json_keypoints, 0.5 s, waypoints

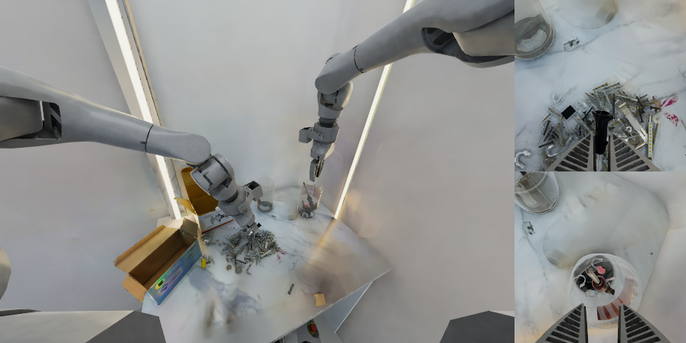R 464 -228 237, 13 -6 -99, 70 -71 13, 31. L 298 38 100, 28 -27 -92, -75 -66 -3, 13. Base. Camera -119 24 603, 86 0 -51, 0 -100 0
{"right": {"points": [448.0, -221.5, 356.0, 445.9, -210.4, 233.8, 481.3, -246.4, 240.6]}, "left": {"points": [265.1, 70.7, 211.0, 285.9, 27.8, 99.6, 310.4, 49.2, 100.8]}, "base": [0.0, 0.0, 0.000]}

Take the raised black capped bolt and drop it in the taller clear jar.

{"right": {"points": [444.0, -219.7, 356.1, 440.8, -206.9, 233.9, 477.6, -244.1, 240.4]}, "left": {"points": [252.0, 43.5, 219.1, 295.3, -18.6, 125.1, 316.3, -1.8, 127.5]}, "base": [-0.1, 0.0, 0.000]}
